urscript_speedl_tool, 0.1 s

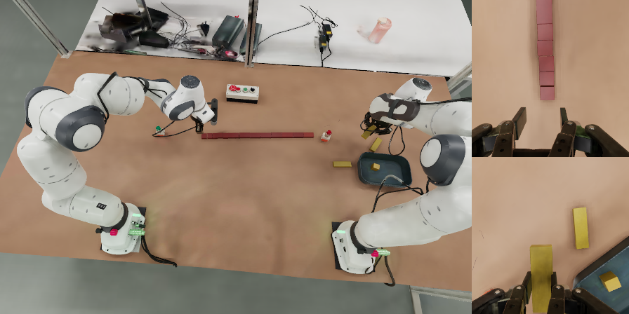R 669 1048 584, -2 100 -1, 71 1 -71, 28. L -156 1081 615, 0 100 0, 1 0 -100, 48. Camera 1178, 1 92 39, 100 -2 0

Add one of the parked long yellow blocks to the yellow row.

speedl(in_tool([-0.289, -0.042, 0.006, -0.04, -0.01, 0.82]), a=5) # right
rq_move(255) # right
speedl(in_tool([0.000, 0.000, 0.000, 0.00, 0.00, 0.00]), a=5) # left
rq_move(117) # left
